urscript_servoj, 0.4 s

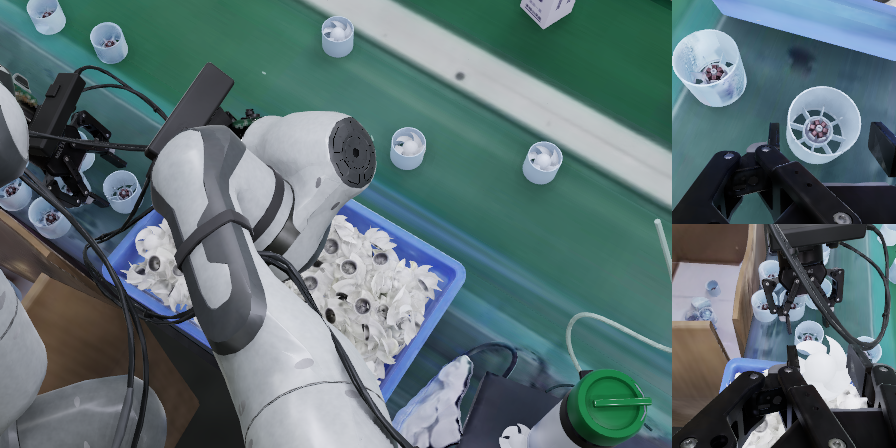R joints 81 36 -27 -86 75 137 95, 347 450 265, -13 73 -67, 99 16 -2, 40. L joints 55 26 1 -125 -37 118 -25, 337 606 45, 22 -60 -77, -94 -34 0, 66. Camera 61 -18 1220, 33 24 -91, 59 -81 0
servoj([1.4206, 0.6316, -0.4742, -1.5037, 1.3093, 2.3985, 1.6608]) # right
rq_move(140) # right
servoj([0.9590, 0.4463, 0.0245, -2.1809, -0.6479, 2.0632, -0.4423]) # left
rq_move(62) # left

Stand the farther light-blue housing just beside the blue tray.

rq_move(254) # right
servoj([0.9540, 0.4745, 0.0172, -2.1842, -0.6667, 2.0943, -0.4249]) # left
rq_move(64) # left
